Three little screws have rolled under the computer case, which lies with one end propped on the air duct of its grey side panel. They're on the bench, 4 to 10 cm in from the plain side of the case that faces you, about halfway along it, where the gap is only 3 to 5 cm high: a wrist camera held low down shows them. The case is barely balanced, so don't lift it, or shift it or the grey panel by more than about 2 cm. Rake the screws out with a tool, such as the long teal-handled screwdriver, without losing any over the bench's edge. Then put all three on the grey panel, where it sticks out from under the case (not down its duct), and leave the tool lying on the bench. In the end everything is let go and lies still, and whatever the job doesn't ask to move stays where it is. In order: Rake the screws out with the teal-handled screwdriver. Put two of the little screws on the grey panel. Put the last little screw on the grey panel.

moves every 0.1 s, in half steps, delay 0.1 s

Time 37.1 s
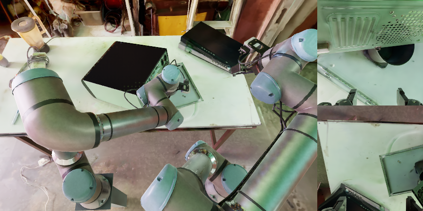C560 R587647376495589546400498494087 L514715393504595531556472578061

L378394417513504507500
L406418436509504507500
L404418436509504507500
L400416434509504507500
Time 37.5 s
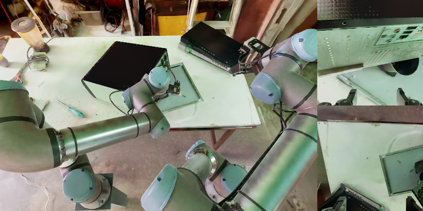C560 R587647376495589546400498494087 L501704384502594535558470576061

L391406427511504507500
L383398422511504507500
L378394417513504507500
L374392417513504507500
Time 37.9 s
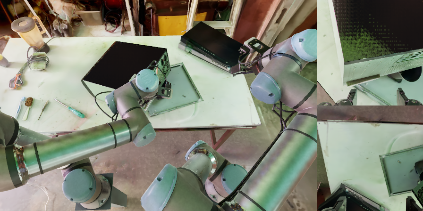C560 R587647376495589546400498494087 L488692375499592539560469574061

L404418436509504507500
L402418436509504507500
L400418434509504507500
L391408429511504507500
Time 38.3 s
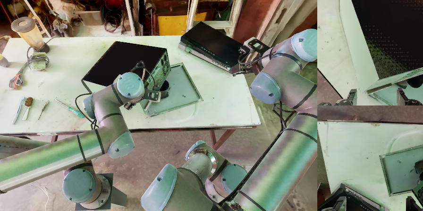C560 R587647376495589546400498494087 L475681367497590543562468571061

L393408429511504507500
L396410431511504507500
L417426445510502505500
L434442457506502505500
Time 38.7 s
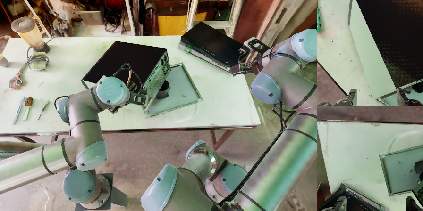C560 R587647376495589546400498494087 L463671358495588547564467569061

L456462473
L475476485
L487486493
L494492497
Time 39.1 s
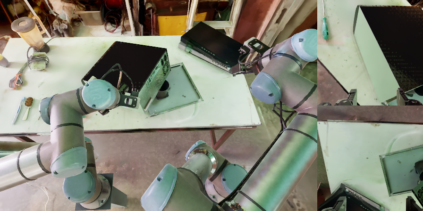C560 R587647376495589546400498494087 L457666355494587548565467568061

L498494500
hold
L500502502
L495516508496498502500
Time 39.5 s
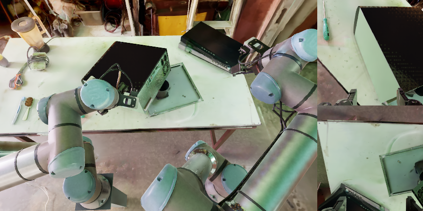C560 R587647376495589546400498494087 L457666355494587548565467568061

L488538517489494505500
L477566530481490508500
L463596545473486509500
L448622557465484509500
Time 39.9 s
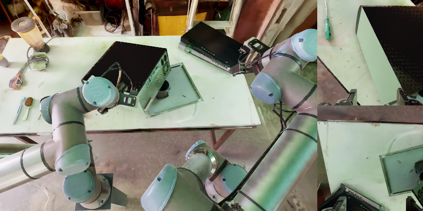C560 R587647376495589546400498494087 L455670357491589544564471571061

L429644569459482506500
L406662575456482500500
L384676577454482493500
L364684573457482488500
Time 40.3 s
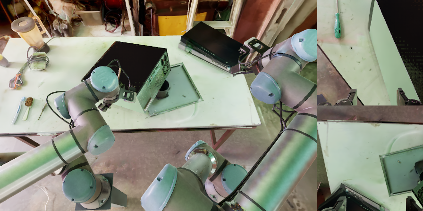C560 R587647376495589546400498494087 L447687366486595527559485580061

L351684563460482482500
L342678550466482478500
L344664535472484475500
L355644520478486476500
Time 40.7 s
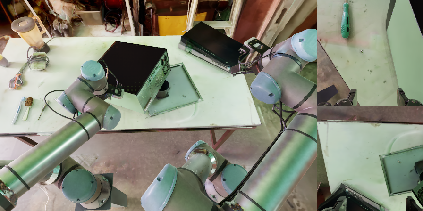C560 R587647376495589546400498494087 L429709373492599511552495585061

L376620510484488478500
L407588503490490483500
L440558498495494487500
L464536496497496492500
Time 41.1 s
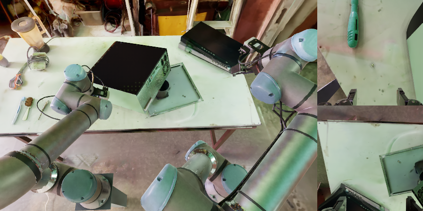C560 R587647376495589546400498494087 L416722375500600504547496588061

L480520496
L490512497
L496508498
L498506498
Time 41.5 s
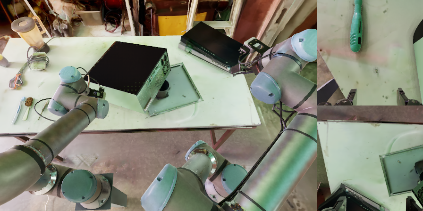C560 R587647376495589546400498494087 L413724375502600504547496588061

L498504498
hold
hold
hold
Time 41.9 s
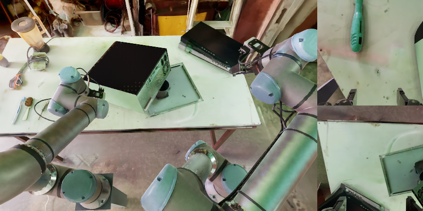C560 R587647376495589546400498494087 L413724374502600504546496588061

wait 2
L499512506
L496544516
L489584525
L483620528
L479636526
L480622520
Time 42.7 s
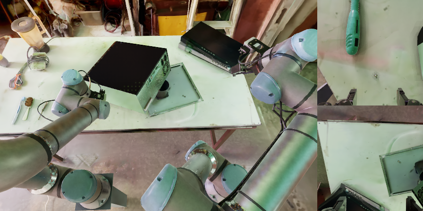C560 R587647376495589546400498494087 L412735377502600504546496588061

L485588513
L491556505
L496530502
L498514502
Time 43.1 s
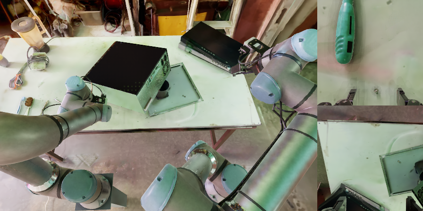C560 R587647376495589546400498494087 L410745379502600504546496588061

L498506500
hold
hold
hold
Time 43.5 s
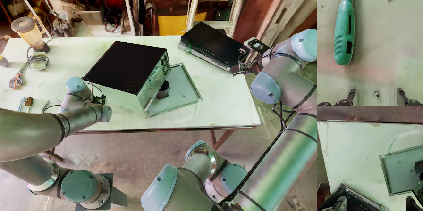C560 R587647376495589546400498494087 L410746379502600504546496588061

hold
L500498500500500500460
L500498500500500500460
L500498500500500500460
hold
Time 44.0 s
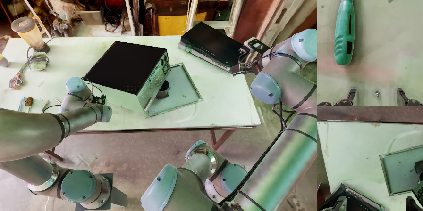C560 R587647376495589546400498494087 L410746379502600504546496588049

L502498502500500500460
L502498502500500500466
L502500502500500500479
L502500502500500500479
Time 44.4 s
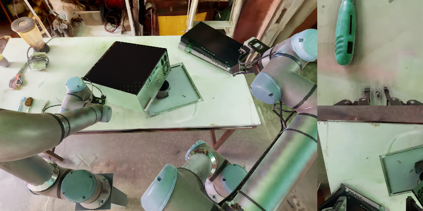C560 R587647376495589546400498494087 L410746379502600503546496588011

L502496500502500502489
L502490500502500502495
L505478492505500507495
L510468485511500509495
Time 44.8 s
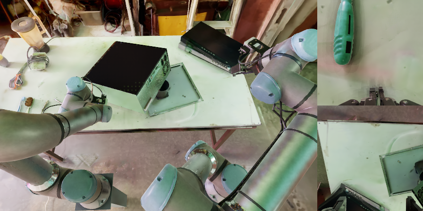C560 R587647376495589546400498494087 L410745379502600504546495588006

L519456472520500518495
L526448460530500525494
L535444451537500534495
L540442444542500538495
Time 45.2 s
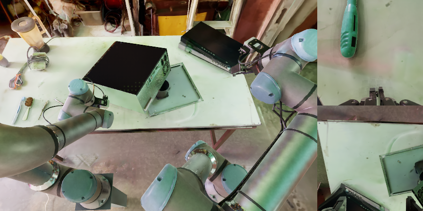C560 R587647376495589546400498494087 L413739375494599513547492588006

L540446444544500539494
L538450446543500536494
L531460455535500530495
L524470466528500523494
